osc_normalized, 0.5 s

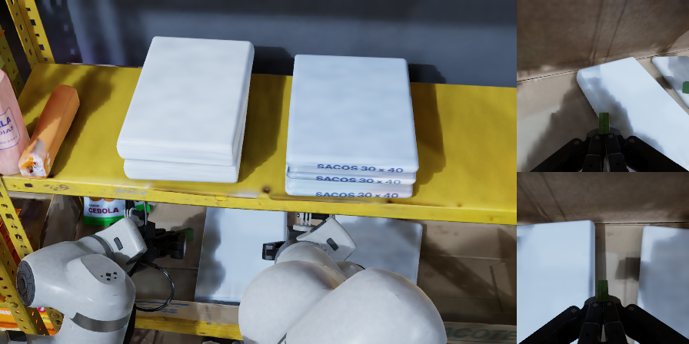R 602 -50 70, 71 3 -70, -2 -100 -6, 0. L 628 154 66, 63 -60 -49, -52 -80 31, 0. Camera -125 -9 1078, 67 2 -74, 2 -100 -1

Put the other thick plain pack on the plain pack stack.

[0.010, -0.001, 0.001, 0.000, 0.000, 0.000, 0.99, 0.014, -0.004, -0.001, 0.021, 0.000, 0.013, 0.99]
